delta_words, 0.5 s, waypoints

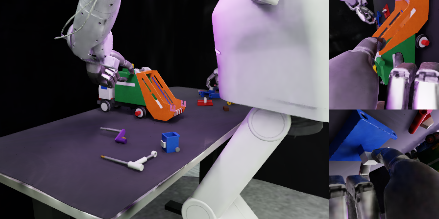R 235 293 1484, -52 78 -33, 54 0 -84, 9, tips -35 -86 194, -32 -101 193, -18 -75 99, 1 -78 91, 19 -87 80. L -121 155 1003, 78 44 45, -62 67 41, 26, tips -43 78 196, -41 112 196, -17 75 101, 3 76 93, 21 82 84. Camera 338, 0 26 97, 100 0 0

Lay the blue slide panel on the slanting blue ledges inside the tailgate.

R left 1 up 21 near 1 tipaway 0 close 9t500500500 L right 0 tipaway 0 open 2t500500500i500500500
